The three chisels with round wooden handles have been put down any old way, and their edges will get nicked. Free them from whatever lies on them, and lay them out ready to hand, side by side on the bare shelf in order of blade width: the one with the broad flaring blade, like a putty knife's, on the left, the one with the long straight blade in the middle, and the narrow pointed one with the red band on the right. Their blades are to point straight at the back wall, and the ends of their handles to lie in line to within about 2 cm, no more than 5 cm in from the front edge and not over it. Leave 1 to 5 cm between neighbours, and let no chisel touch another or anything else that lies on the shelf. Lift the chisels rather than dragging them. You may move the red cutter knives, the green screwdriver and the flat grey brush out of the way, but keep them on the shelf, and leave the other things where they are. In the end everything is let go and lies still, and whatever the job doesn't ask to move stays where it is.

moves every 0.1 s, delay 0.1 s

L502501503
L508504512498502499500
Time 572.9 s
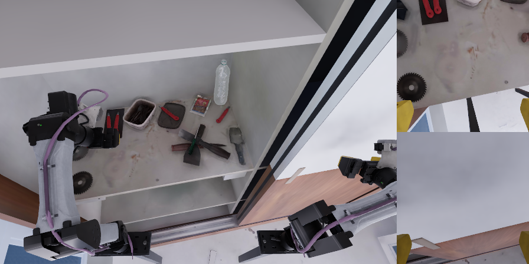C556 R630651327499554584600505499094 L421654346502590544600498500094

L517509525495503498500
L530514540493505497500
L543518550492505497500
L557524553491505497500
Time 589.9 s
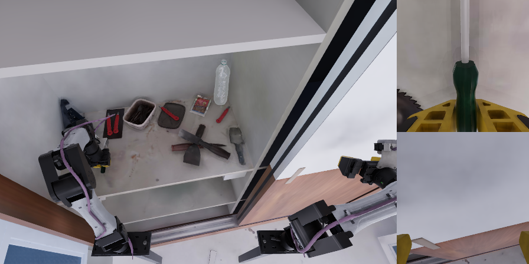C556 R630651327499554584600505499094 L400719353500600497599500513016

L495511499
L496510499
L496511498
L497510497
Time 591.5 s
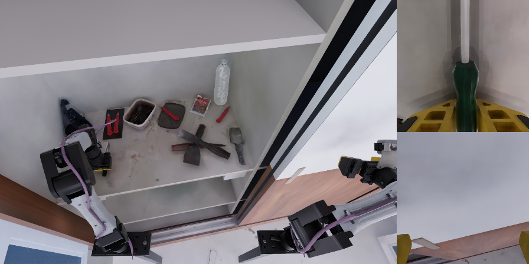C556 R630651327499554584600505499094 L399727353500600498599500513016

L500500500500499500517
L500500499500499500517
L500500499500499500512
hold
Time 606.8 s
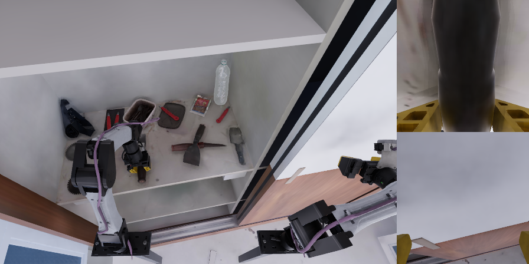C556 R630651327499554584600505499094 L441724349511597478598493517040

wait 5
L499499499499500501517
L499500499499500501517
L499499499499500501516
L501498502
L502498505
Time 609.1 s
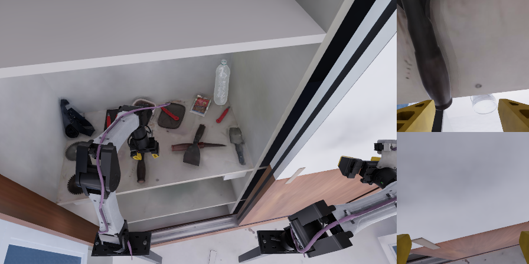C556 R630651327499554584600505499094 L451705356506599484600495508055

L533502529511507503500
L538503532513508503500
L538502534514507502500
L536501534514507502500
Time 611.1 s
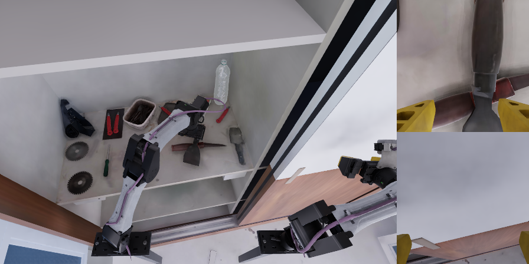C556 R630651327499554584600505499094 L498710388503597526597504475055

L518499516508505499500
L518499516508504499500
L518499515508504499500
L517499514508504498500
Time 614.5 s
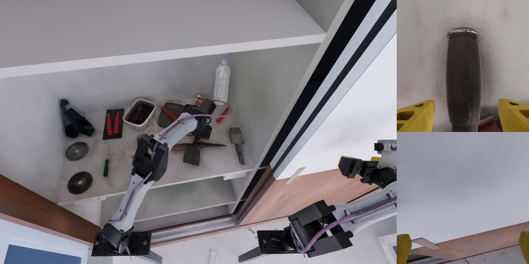C556 R630651327499554584600505499094 L506717395505594534595506470055

L504515510
L503514510
L503514510
L502511509
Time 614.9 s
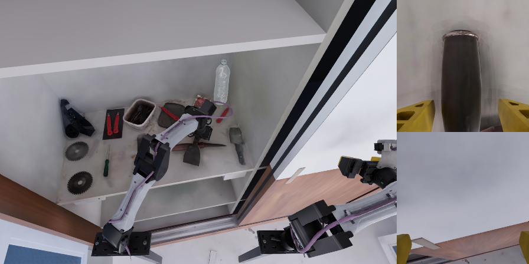C556 R630651327499554584600505499094 L507720396505594534595506469055

L502509508
L501507507
L501507506
L501507506
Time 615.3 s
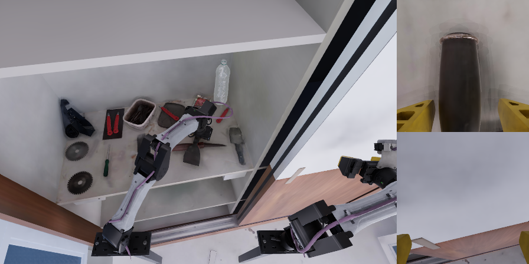C556 R630651327499554584600505499094 L507721397505594534595506469055

L500507506
L500507505
L500505503
hold
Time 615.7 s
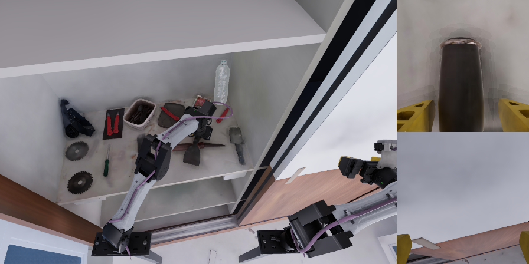C556 R630651327499554584600505499094 L507723398505594534595506470055

L502499500
L502498500
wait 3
L499499500500500500491
L498499500500500500491
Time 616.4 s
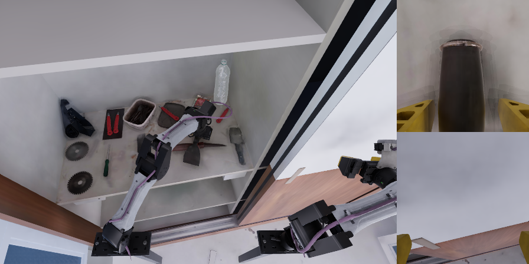C556 R630651327499554584600505499094 L507723398506594534595505470054

L498499500500500500460
L498499500500500500460
L499499499499500500465
L499499499499500500465
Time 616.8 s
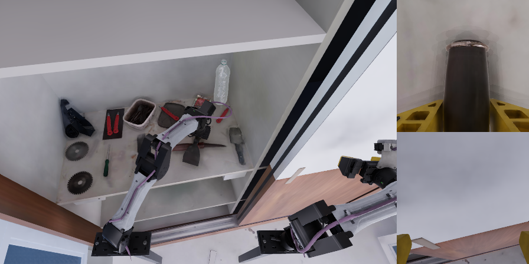C556 R630651327499554584600505499094 L507723398506594535595505470036

L499499499499500500465
L498484496
L498469494500500500490
L497451487502500500490
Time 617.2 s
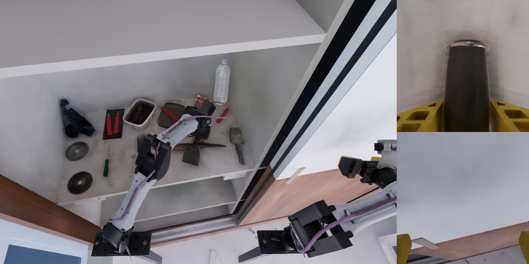C556 R630651327499554584600505499094 L507723398506594533595505469036

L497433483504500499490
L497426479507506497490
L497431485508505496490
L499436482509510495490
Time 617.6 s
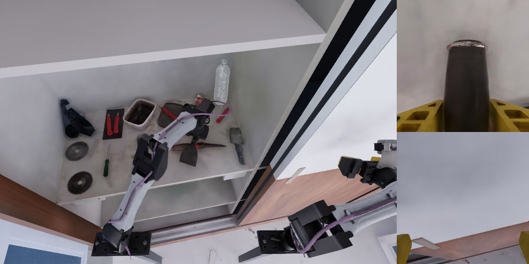C556 R630651327499554584600505499094 L504715393504595530594506468036

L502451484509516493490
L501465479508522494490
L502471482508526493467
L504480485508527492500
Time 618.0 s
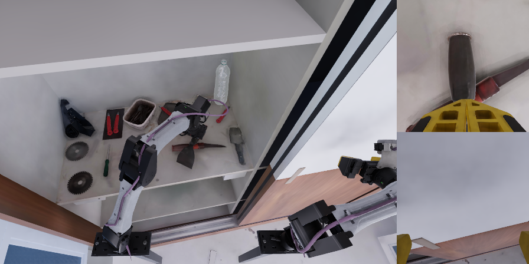C556 R630651327499554584600505499094 L502705386513594532589504454000

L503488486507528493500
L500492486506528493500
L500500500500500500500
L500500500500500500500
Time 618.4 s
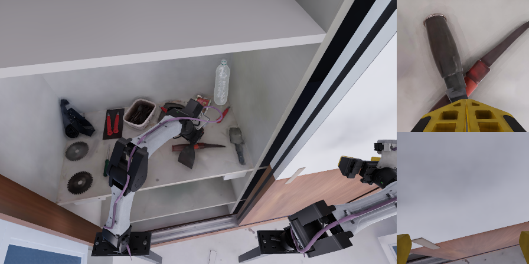C556 R630651327499554584600505499094 L501705381524593528576500435000

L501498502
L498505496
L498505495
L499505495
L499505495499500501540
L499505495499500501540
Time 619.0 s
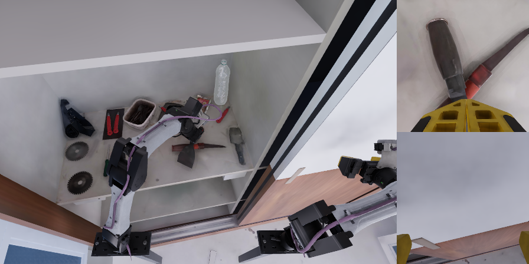C556 R630651327499554584600505499094 L501704382525592530577500436008

L498504496499500501540
L499500499500500501521
L500498500501500500513
L500498500
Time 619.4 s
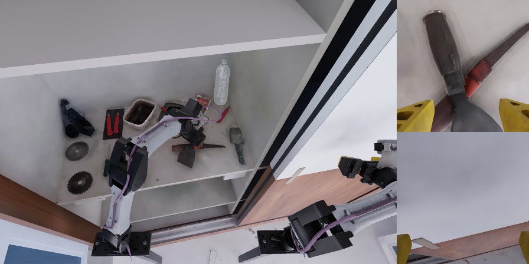C556 R630651327499554584600505499094 L501705381524593528577500436058

L500498500
L500497501
L501497501
L502501507501494503500
L504506514501488507500
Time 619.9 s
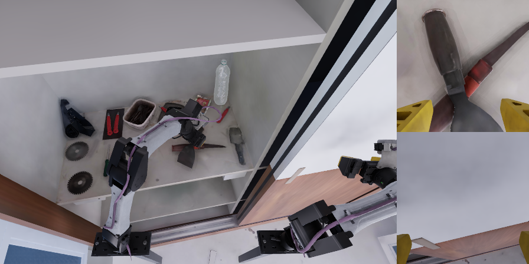C556 R630651327499554584600505499094 L500706381523593528577500436059

L506512520500484510500
L506521520498481512500
L500535517496481513500
L495540513495482513500
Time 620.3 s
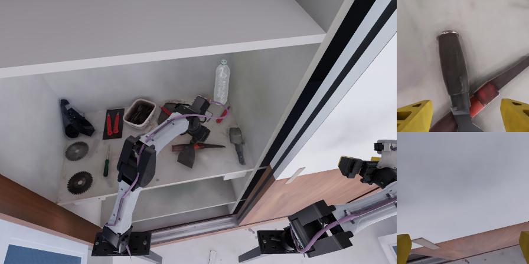C556 R630651327499554584600505499094 L505706388514593535584508446059

L493536510495485512500
L492531507496489509500
L493526504497493506500
L494523502497496504500
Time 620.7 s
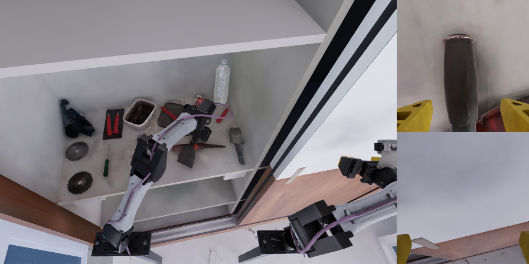C556 R630651327499554584600505499094 L504716393502594534589514456059

L496522502498497503500
L497522503498498503500
L498521504498498502500
L497521505498498502500
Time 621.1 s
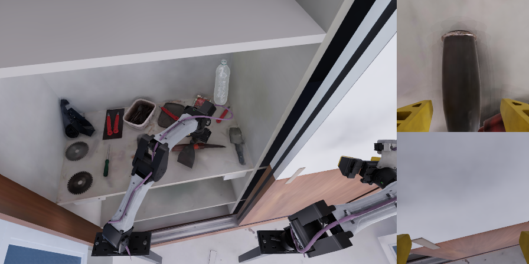C556 R630651327499554584600505499094 L504719393500595533589515457059

L498520505
L499518505
L499514505
L499511505
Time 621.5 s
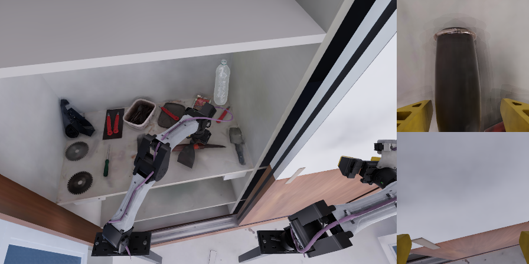C556 R630651327499554584600505499094 L504722393499595532589515457059

L498511504
L498511503
L498511503
L498511503
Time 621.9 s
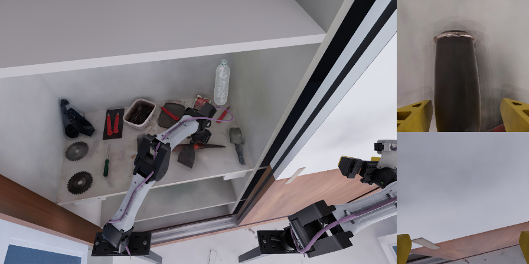C556 R630651327499554584600505499094 L504722394499595532589515457059

L497509502
L497505501
L497501500
L497501499
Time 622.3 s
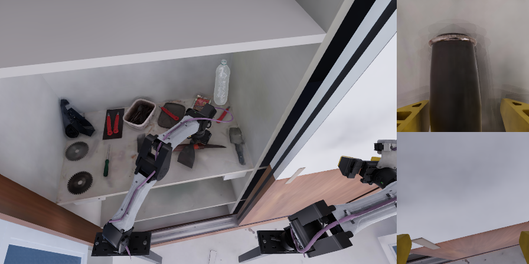C556 R630651327499554584600505499094 L504725394499595532589515457059

L498501499
L498501499
L499501498
L499501498
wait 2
L499498503
L498495507
L498495507500500500460
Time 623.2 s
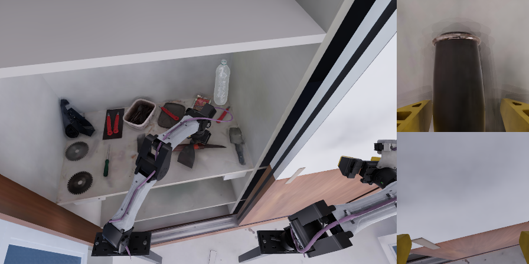C556 R630651327499554584600505499094 L504725395498595531589516458059

L498497504500500500460
L498499500500501501460
L500499499500501501465
L500500499499501501465
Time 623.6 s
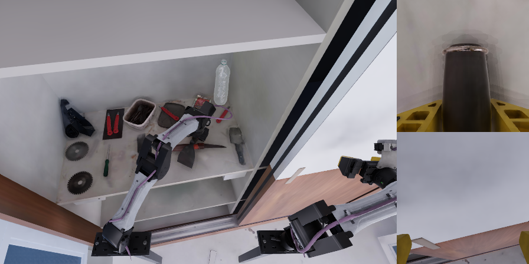C556 R630651327499554584600505499094 L503724397498595532590516459036

L500500499499501501465
hold
hold
hold
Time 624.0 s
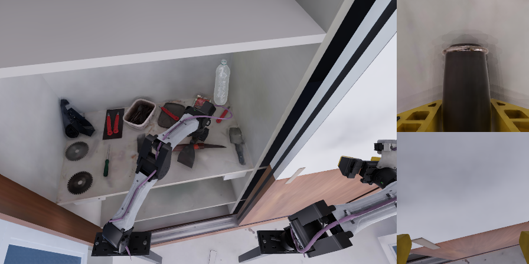C556 R630651327499554584600505499094 L503724397498595532590516459036

hold
L500484496501501500490
L500469494
L501452488503501499490
L501434483504501498490
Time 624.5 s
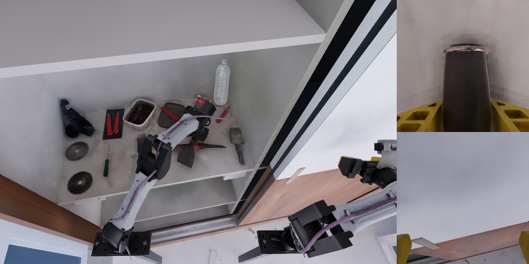C556 R630651327499554584600505499094 L503724396496595530590516459036

L502427481507506494490
L504423479509511491490
L506432479510518488490
L511444484510523486490
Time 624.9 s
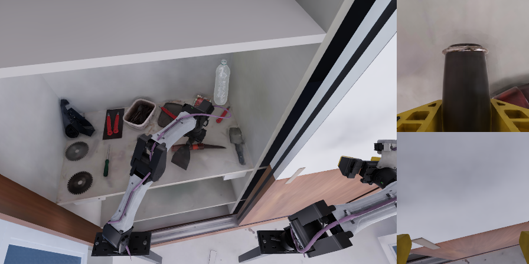C556 R630651327499554584600505499094 L499714387496596526587516453036

L513460488510527485490
L514469490509528484490
L513472491508529484490
L512469494509529483490
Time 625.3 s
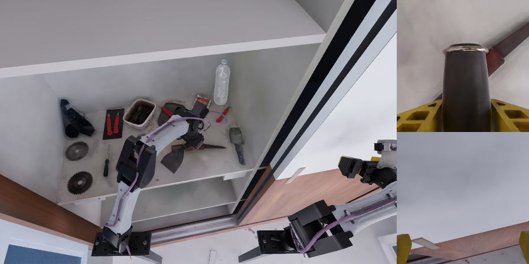C556 R630651327499554584600505499094 L498711378509597522574509433036

L512465495509529482490
L513465493509530482490
L514465491508530482490
L513468489507530482490
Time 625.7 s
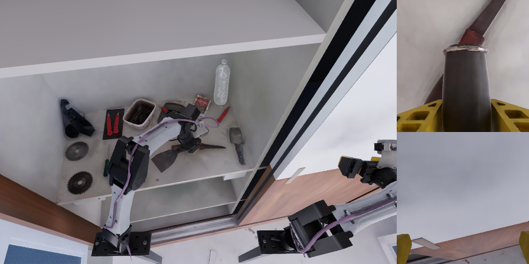C556 R630651327499554584600505499094 L497712374521597515556501417036

L512469487506530483490
L511470485505531483490
L511471483504531484490
L510472479502531484490
